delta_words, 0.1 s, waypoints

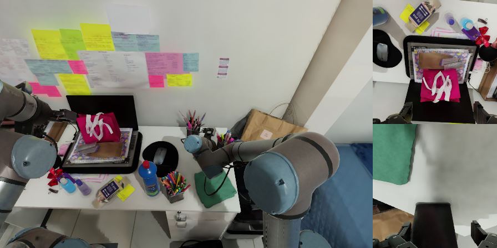R 190 886 610, 50 74 45, -67 0 75, 87. L -426 514 458, -3 87 50, -100 1 -8, 88. Camera 947, 2 75 66, 100 -2 0

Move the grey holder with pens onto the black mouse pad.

R left 66 up 6 away 34 tipnear 1 ccw 15 tipleft 1 open 1
